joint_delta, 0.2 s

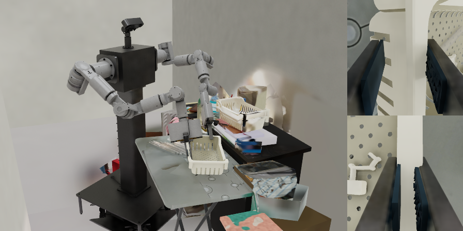R joints -34 91 58 -63 0 99 81, 613 -269 95, 40 -29 -87, -80 -57 -17, 7. L joints -13 99 60 -61 7 -7 129, 605 -36 109, 47 -51 -72, 42 -59 69, 28. Camera 1381 -1537 856, -53 78 -34, 83 56 0

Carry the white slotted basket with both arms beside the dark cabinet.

R506502502518505482482497 L491501508486492511484494
